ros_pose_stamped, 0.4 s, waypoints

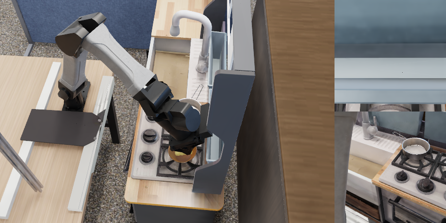R 395 -182 53, 57 0 -82, 0 -100 -1, 10. Camera 386 -743 1009, -5 59 -81, 100 9 0
pose: {position: {x: 0.3955, y: -0.1823, z: 0.0534}, orientation: {x: -0.954, y: 0.003, z: -0.300, w: 0.002}}
gripper: {position: 0.0103}

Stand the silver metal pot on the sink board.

pose: {position: {x: 0.3956, y: -0.1825, z: 0.0539}, orientation: {x: -0.955, y: 0.002, z: -0.296, w: 0.002}}
gripper: {position: 0.0219}
